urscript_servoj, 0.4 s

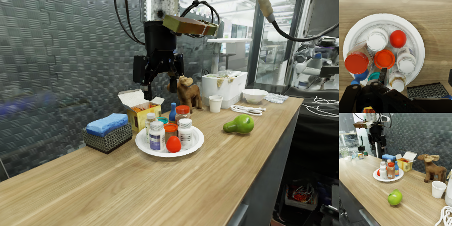R joints 15 13 -3 -103 1 116 10, 610 130 171, 1 2 -100, -1 100 2, 83. Camera 299 432 298, 64 -68 -37, -73 -68 -3
servoj([0.2585, 0.2241, -0.0560, -1.7892, 0.0195, 2.0235, 0.1706])
rq_move(0)

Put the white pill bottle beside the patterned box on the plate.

servoj([0.2637, 0.2326, -0.0576, -1.7737, 0.0053, 1.9933, 0.1888])
